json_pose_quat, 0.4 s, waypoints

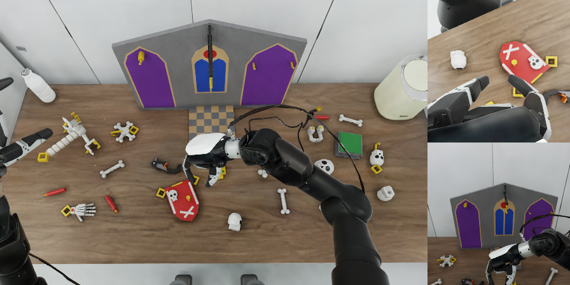R 366 37 102, -48 3 -88, 33 93 -15, 29, tips -9 130 178, -6 180 172, -12 129 110, -34 125 105, -51 127 109. L 409 325 407, 53 -84 -10, 31 9 95, 101, tips 60 89 168, 57 218 158, 41 131 105, 62 128 97, 78 128 96. Camera 149 0 849, 41 0 -91, -1 -100 0
{"right": {"position": [0.366, 0.037, 0.102], "rotation": [0.247, -0.182, -0.951, 0.032], "gripper": 0.029, "thumb": [-0.009, 0.130, 0.178], "index": [-0.006, 0.180, 0.172], "middle": [-0.012, 0.129, 0.110], "ring": [-0.034, 0.125, 0.105], "little": [-0.051, 0.127, 0.109]}, "left": {"position": [0.409, 0.325, 0.407], "rotation": [0.667, 0.670, 0.315, 0.085], "gripper": 0.101, "thumb": [0.060, 0.089, 0.168], "index": [0.057, 0.218, 0.158], "middle": [0.041, 0.131, 0.105], "ring": [0.062, 0.128, 0.097], "little": [0.078, 0.128, 0.096]}}

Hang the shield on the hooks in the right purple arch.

{"right": {"position": [0.359, 0.069, 0.080], "rotation": [0.275, -0.153, -0.946, 0.078], "gripper": 0.027}, "left": {"position": [0.409, 0.324, 0.407]}}
